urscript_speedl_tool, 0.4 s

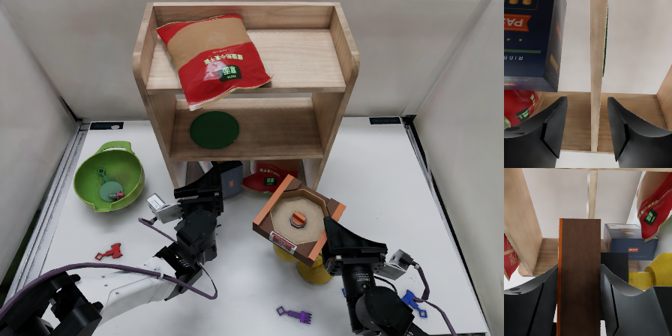R 170 600 266, -3 1 100, 1 100 -1, 40. L -78 629 403, -14 7 99, 0 -100 7, 44. Camera 831, 1 83 56, 100 -2 0

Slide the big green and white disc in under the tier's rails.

speedl(in_tool([0.000, 0.000, 0.000, 0.00, 0.00, 0.00]), a=5) # right
rq_move(255) # right
speedl(in_tool([-0.001, 0.003, 0.003, 0.00, 0.00, 0.00]), a=5) # left
rq_move(129) # left
